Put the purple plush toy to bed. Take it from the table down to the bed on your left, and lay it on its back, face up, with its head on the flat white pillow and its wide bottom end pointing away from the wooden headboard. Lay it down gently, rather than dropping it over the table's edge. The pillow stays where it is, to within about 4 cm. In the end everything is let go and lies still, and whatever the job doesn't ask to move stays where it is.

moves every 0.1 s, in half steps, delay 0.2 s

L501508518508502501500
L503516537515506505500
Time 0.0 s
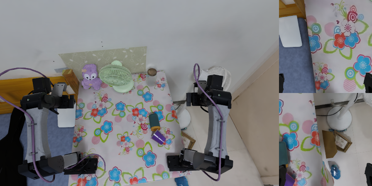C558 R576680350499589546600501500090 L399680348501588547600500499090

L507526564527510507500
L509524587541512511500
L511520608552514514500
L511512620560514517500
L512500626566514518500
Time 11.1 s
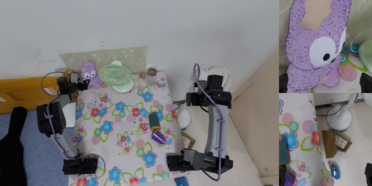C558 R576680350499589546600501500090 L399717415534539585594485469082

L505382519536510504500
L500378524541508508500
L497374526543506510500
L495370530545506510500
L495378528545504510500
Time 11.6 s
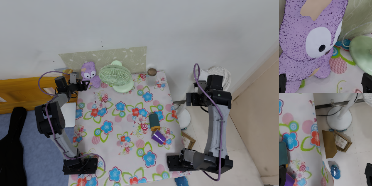C558 R576680350499589546600501500090 L400717413541542581591474467084

L494400523539504509500
L493436517529502507500
L494468513517500505500
L494486509511498504500
L497494508508498503500
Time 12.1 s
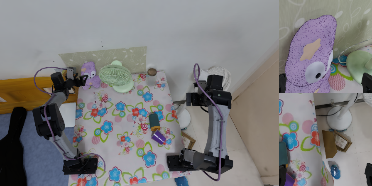C558 R576680350499589546600501500090 L399703416542530586591483462084

L499498504
L500506502
L500510500
L500512500
L500514500
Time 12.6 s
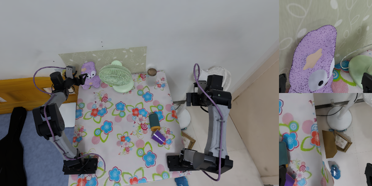C558 R576680350499589546600501500090 L399700417541526587591486461084

L500514500
L500512498
L502512498
L502512498
L501512514496510499493
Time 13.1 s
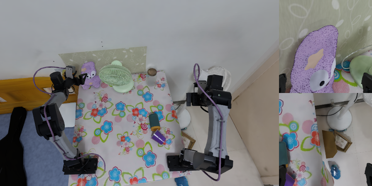C558 R576680350499589546600501500090 L399700417541526588591487462084

L499514528496520501493
L497514550498536502500
L494512558502546500500
L489514549504554499500
L492518535505560495500
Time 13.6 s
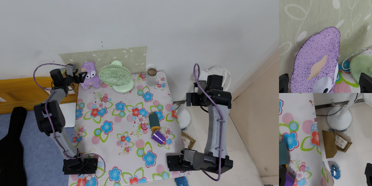C558 R576680350499589546600501500090 L398701423548527584588487454079

L495520515506560491500
L498522502506560487500
L501522486505552485500
L502518478505544485500
L507514473501530486500
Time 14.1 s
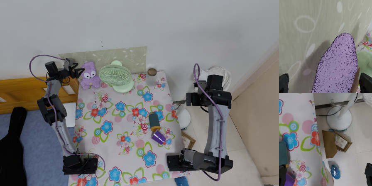C558 R576680350499589546600501500090 L393703434571521567570491429079

L508508477500520490500
L507502483499514492500
L504502489499510494500
L501502492499508496500
L499506494499506496500
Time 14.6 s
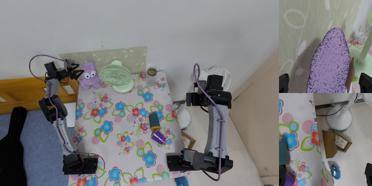C558 R576680350499589546600501500090 L394704432580516558559489420079

L499508494499504496500
L497508495
L496506497
L498508498
L500508500
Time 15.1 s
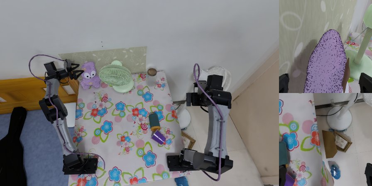C558 R576680350499589546600501500090 L394704431582515555557489419079

L500508500
hold
hold
hold
L517502507
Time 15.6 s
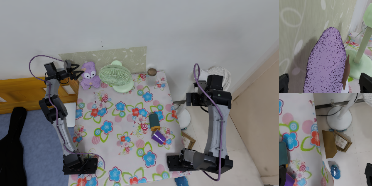C558 R576680350499589546600501500090 L394705430582515555557488419079

L534504514
L547504519
L553494522
L555486524505498505500
L549480523505498505500
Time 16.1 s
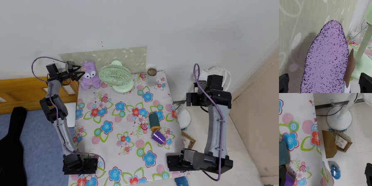C558 R576680350499589546600501500090 L397709432582515555557485419079

L537474521507496505500
L529474520507496505500
L525478517505496505500
L525478517506496503500
L526480515506496503500
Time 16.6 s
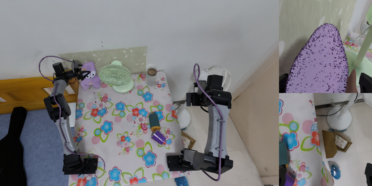C558 R576680350499589546600501500090 L404710434583515554556485418079

L524482514506496503500
L516484515503496505460
L509482516503496505460
L508482514504498503460
L508480512506498503460
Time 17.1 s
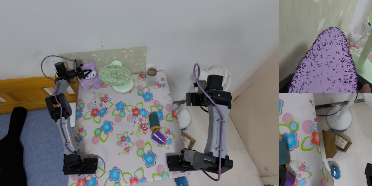C558 R576680350499589546600501500090 L407710436582515555557486419059

L508480510506498503460
L508480510506498503460
L508480510506498503490
L508480510506498503490
L507482507506500503490
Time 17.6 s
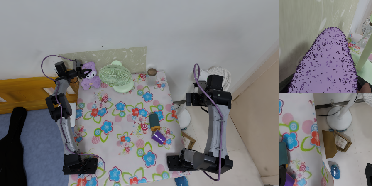C558 R576680350499589546600501500090 L407710436582515556557485420059

L503486505
L498492502
L496502499
L496506497
L496506497
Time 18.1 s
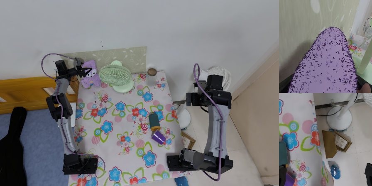C558 R576680350499589546600501500090 L408707438582515556558488419059

L498504498
L498504498
L500504498
hold
hold
L498498487
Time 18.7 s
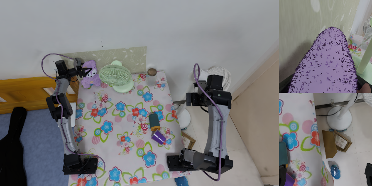C558 R576680350499589546600501500090 L408707437582515556558488419059

L498494477
L497482449
L497454426502500500490
L501448394483496491490
L504440379470492484490
L510452378450486475490
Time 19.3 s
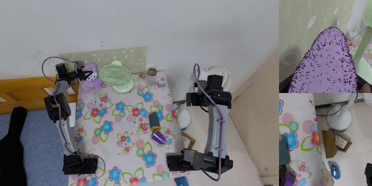C558 R576680350499589546600501500090 L409710428582518555558482420059

L516466387432482469490
L516502391421480465490
L514536391411478463490
L513562382405478462490
L512570378405478462490
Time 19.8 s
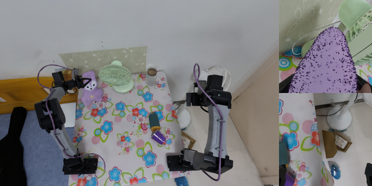C558 R576680350499589546600501500090 L413709405580526553558443441059

L515568373411478465490
L518562369415480466490
L518554377424482470490
L520548390432484471490
L517542408445486478490
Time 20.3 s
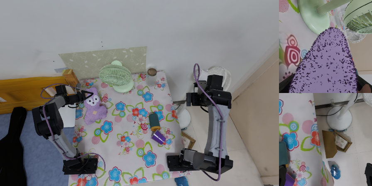C558 R576680350499589546600501500090 L416726384581537546548413486059

L516536424455488482490
L510530447468490486490
L507526463477492490490
L504524476487494492490
L501526484491496494490
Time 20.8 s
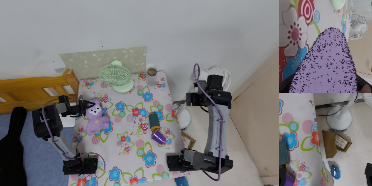C558 R576680350499589546600501500090 L419737369582541539538409515059

L500528488491496494490
L500528488491496494490
L501520486491496494525
L500510488493496495525
L500506488495498495522
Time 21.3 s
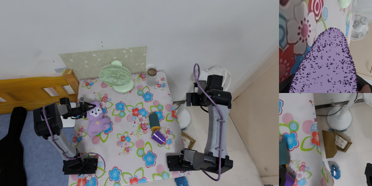C558 R576680350499589546600501500090 L419741368582542539537409518060

L502506488493498495500
L503506486493498495500
L503506486493498495500
L502504488493498495500
L501500492495498495500
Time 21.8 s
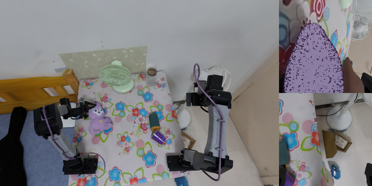C558 R576680350499589546600501500090 L419742367582542539537409519082

L490498490
L479498484
L460492476
L446486474
L436462472504506503507
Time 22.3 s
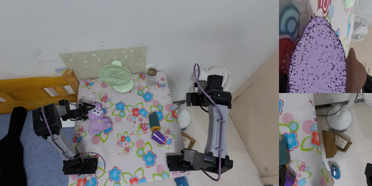C558 R576680350499589546600501500090 L417743365582542540535409523082

L435446466504510503507
L472454477487526526500
L506472487471540548500
L534490502461544570494
L539496511461540582494
